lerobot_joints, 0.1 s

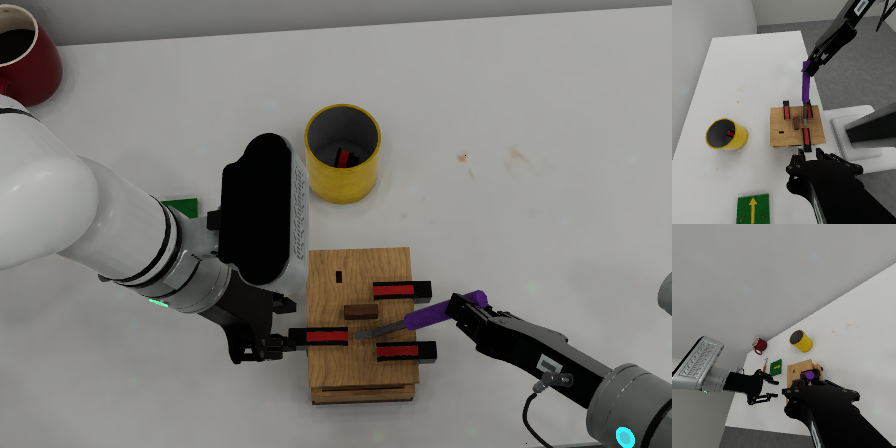R joints -17 92 43 123 7 -24 -116, 280 -87 175, 65 51 -56, 1 -74 -67, 14. L joints -44 -93 -53 -84 -73 69 227, 299 63 122, -3 -37 -93, -100 8 0, 27. Camera 101 35 795, 39 -4 -92, -9 -100 0
{"right_j1.pos": -16.8, "right_j2.pos": 92.0, "right_j3.pos": 42.6, "right_j4.pos": 122.7, "right_j5.pos": 7.1, "right_j6.pos": -24.1, "right_j7.pos": -116.3, "right_grip.pos": 22, "left_j1.pos": -44.3, "left_j2.pos": -93.2, "left_j3.pos": -53.1, "left_j4.pos": -83.6, "left_j5.pos": -73.0, "left_j6.pos": 69.0, "left_j7.pos": 226.7, "left_grip.pos": 43}

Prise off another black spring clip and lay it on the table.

{"right_j1.pos": -16.8, "right_j2.pos": 92.0, "right_j3.pos": 42.6, "right_j4.pos": 122.7, "right_j5.pos": 7.1, "right_j6.pos": -24.1, "right_j7.pos": -116.3, "right_grip.pos": 0, "left_j1.pos": -43.4, "left_j2.pos": -94.4, "left_j3.pos": -52.2, "left_j4.pos": -81.1, "left_j5.pos": -72.7, "left_j6.pos": 67.7, "left_j7.pos": 229.0, "left_grip.pos": 45}
